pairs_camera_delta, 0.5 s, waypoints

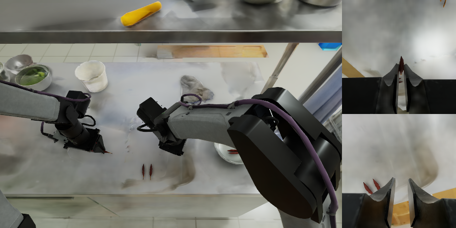R 12 117 652, 17 20 96, 92 32 -23, 20. L -255 130 686, 2 54 84, 21 -83 52, 8. Camera 700, -1 -58 -82

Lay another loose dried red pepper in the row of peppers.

R: position x=+180 y=-42 z=+15 rotation rx=+1.4 ry=+26.8 rz=+36.7 grip=+1 | L: position x=+119 y=+35 z=-24 rotation rx=+0.7 ry=+38.0 rz=+58.0 grip=-2
